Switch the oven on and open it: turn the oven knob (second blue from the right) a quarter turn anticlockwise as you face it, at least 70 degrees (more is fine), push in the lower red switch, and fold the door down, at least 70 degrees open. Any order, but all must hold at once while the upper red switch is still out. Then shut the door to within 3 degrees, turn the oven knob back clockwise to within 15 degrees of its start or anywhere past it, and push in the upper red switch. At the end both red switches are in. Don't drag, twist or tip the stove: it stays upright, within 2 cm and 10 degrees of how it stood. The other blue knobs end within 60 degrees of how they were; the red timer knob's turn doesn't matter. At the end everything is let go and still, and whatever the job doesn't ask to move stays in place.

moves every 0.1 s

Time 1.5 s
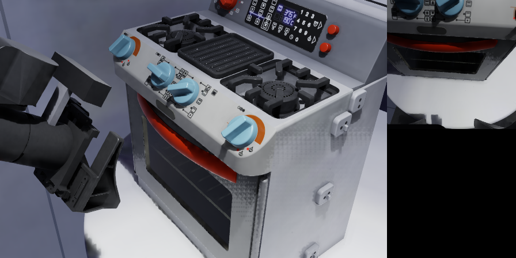C536 R470604360558564550565500424073

R509478502504501494460
R518456505508502488460
R525438507512503483460
R527436505512504483463
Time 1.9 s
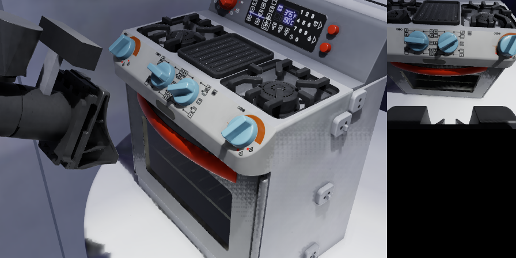C536 R475589363567549556564500423008

R530445505511504484485
R535452507510504485500
R542463511509504486500
R546472514508504487500
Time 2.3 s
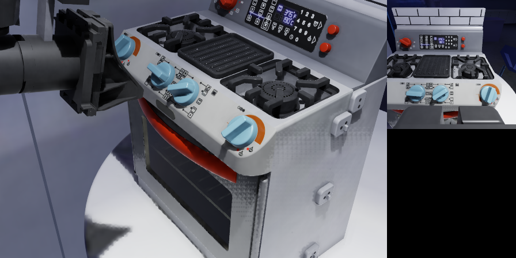C536 R487568368577523559561501421000

R545484516506503489500
R543494515505503491500
R541499515504503492500
R542503515502503495500
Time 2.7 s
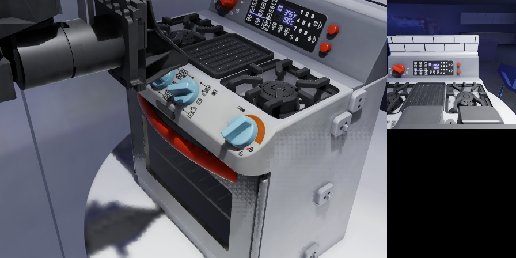C536 R500562375581506559559501419000

R543506516501502497500
R544506517
R543509518
R543510519
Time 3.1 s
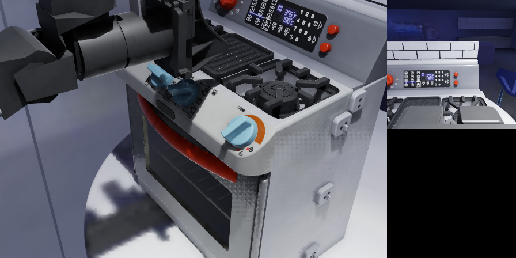C536 R514561382582502557557501418000

R542512519
R531513513
R530516514
R534515516
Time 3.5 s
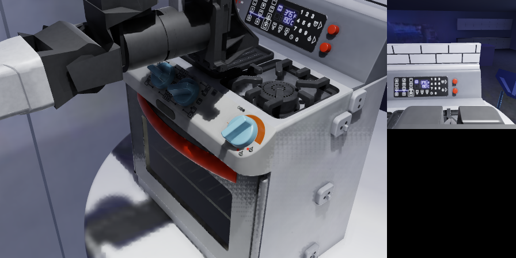C536 R522562386582501557557501418000

R538517518
R531522514497500503500
R527524513497500503500
R525520511497500502500
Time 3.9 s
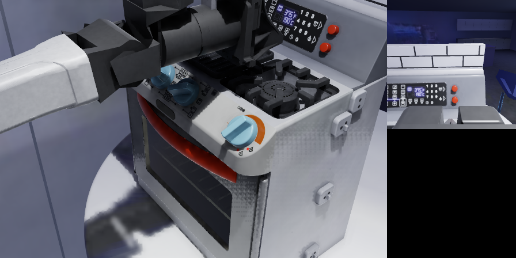C536 R532563392582501557557501418000

R524516510498500502500
R521518508497500503500
R519519507497500503500
R517520506497500503500
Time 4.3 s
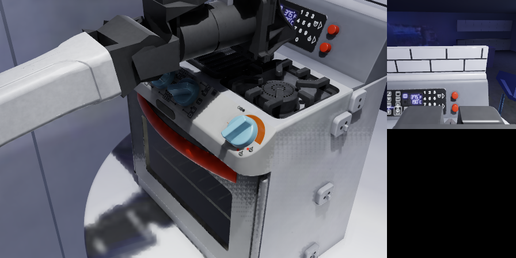C536 R537563396582500557557501418000

R516520505497500503500
R515520504497500503500
R515520504497500503500
R516521504497500503500
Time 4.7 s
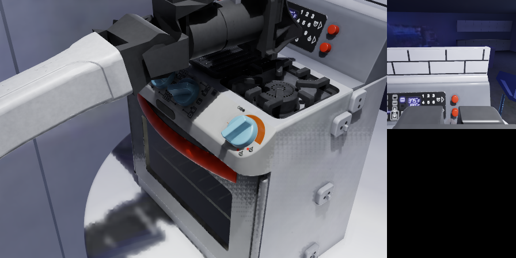C536 R539563397582500557557501418000

R514521503497500503500
R511522502497499503500
R509521501497499503500
R508520501497499503500
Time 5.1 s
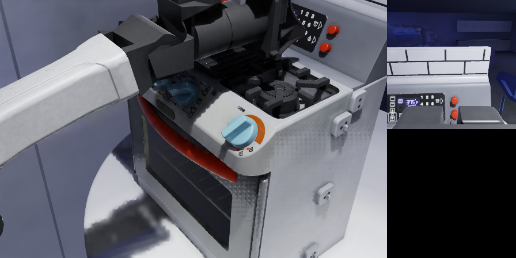C536 R541563398582500557557501418000

R508520501497500503500
R507520501497500503500
R507518501497500503500
R505514500497500502500
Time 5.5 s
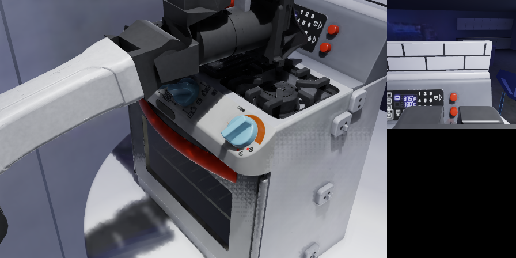C536 R542567398582502557557501418000

R502508500
hold
R499498500
R499498500
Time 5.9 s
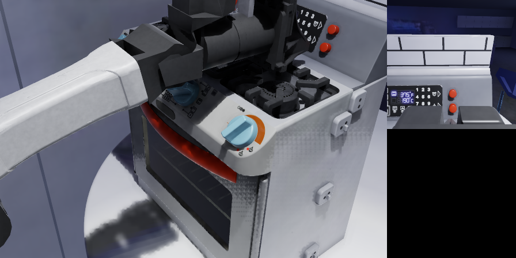C536 R543569398582504557557500418000

R499498500
R499497500
R499497500
R499497500
R499497500
R499497500
R499497500
R502500501
R505503501500500501500
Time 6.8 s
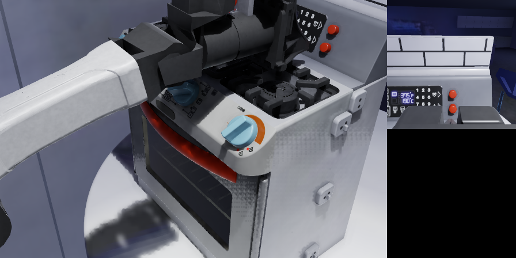C536 R543568398582503557557500418000

R510506503
R514511505501500500500
R515514505
R515515504
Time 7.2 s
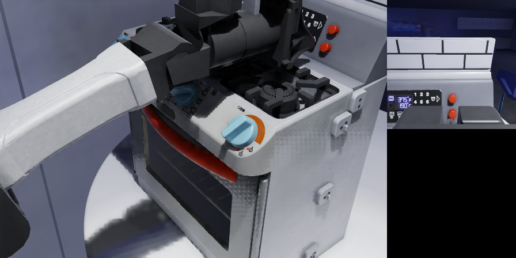C536 R545568400582502557557500418000

R512510503501500500500
R510507502
R508506502501500499500
R508505503
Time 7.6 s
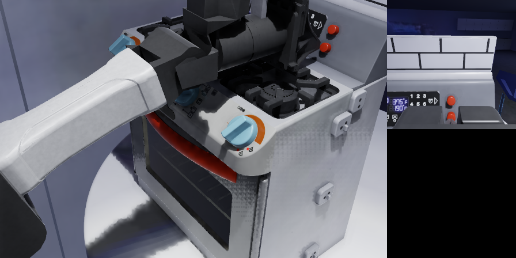C536 R547569400582501557557500418000

R508507503501500499500
R508509503
R508511504501500500500
R509512504
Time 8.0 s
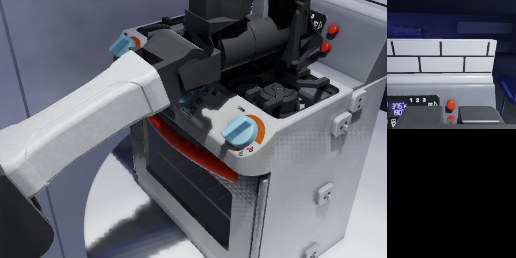C536 R548568401582498557557500418000

R508509503501500500500
R505506502501500499500
R504505500
R502508499
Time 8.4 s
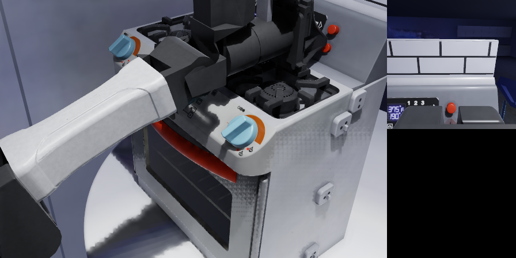C536 R550568402582495557557500418000

R500506498
R500505498
R500505498
R500505498
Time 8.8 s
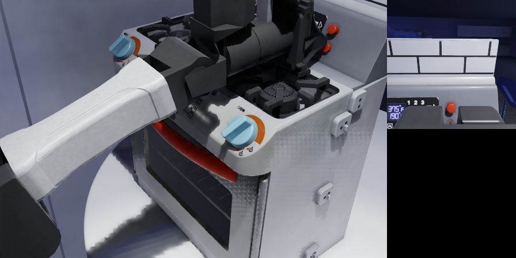C536 R550569402582495557557500418000

R500505498
R500504499
R501502499
R501502499
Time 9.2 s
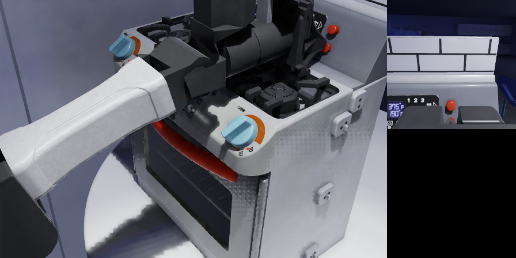C536 R550570402582496557557500418000

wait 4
R499496498
R497490498501500498500
R495482497502500496500
R493475497503500495500
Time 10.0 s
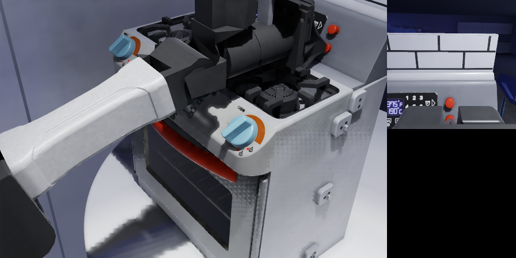C536 R550570402582498557557500418000

R489468495503500495500
R487462493504500494500
R483456491504500493500
R480453489505500493500
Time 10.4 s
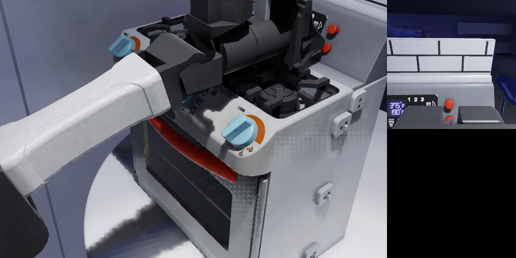C536 R549567400582497557557500418000

R478455488504500493500
R477459488503499494500
R475466486502499497500
R472471484501499499500
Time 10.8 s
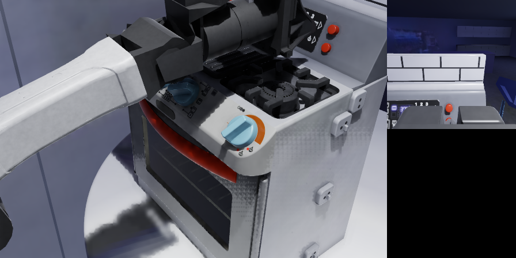C536 R544560396582495557557499418000

R464476484503501503536
R457480485506502506536
R456482487508504507528
R455484488510505510507
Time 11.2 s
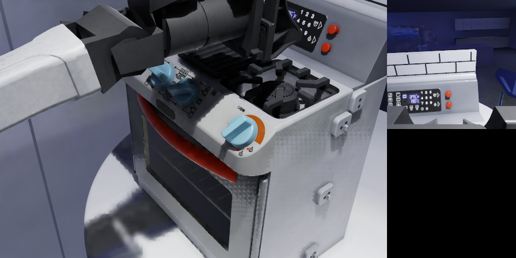C536 R533558389583501555555504417039

R453488492510506512500
R458490496510506511500
R459491496511507512500
R458493494512508514500
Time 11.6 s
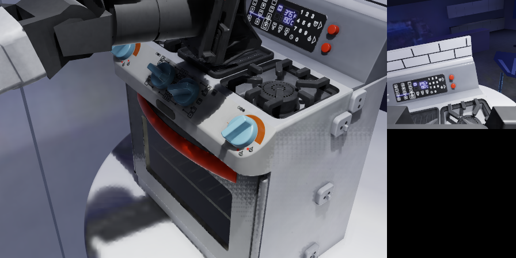C536 R518560384585514550548518414037

R463493495512507511500
R463492495513508511500
R460497494513508514500
R468497497511507511500
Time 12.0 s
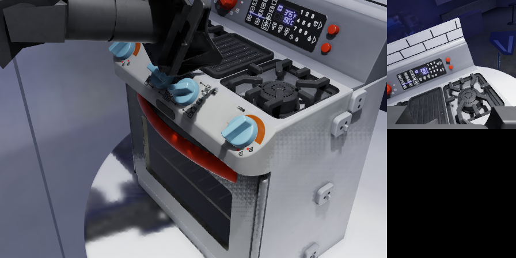C536 R508562381585524546538530413037

R469499498512508512500
R469503497512508513500
R474504498511507511500
R477500500511507510500
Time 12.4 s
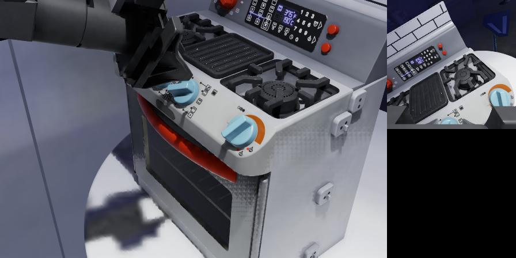C536 R498566377584536541525542413037

R479500500511506510500
R480500501510506510500
R483496503509505507500
R487496505510505508500
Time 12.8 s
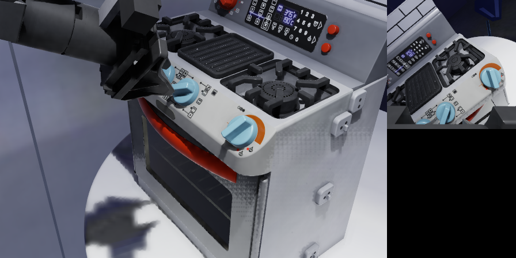C536 R493571376580546538513549414037

R490495506510505509500
R492493507511506509500
R496486509511504505500
R500490512511504506500
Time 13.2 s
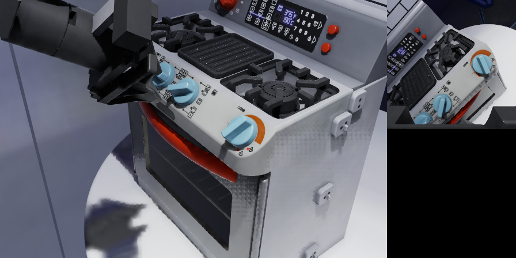C536 R490572374578552536502554416037

R502496513510504510500
R503499514511504512500
R504495513510503507500
R504491511508502502500
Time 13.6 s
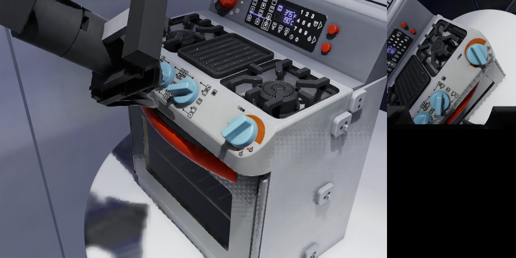C536 R489575376572560534491557419037

R503487510506501499500
R503488508504500499500
R503490508504499499500
R503491508503499499500
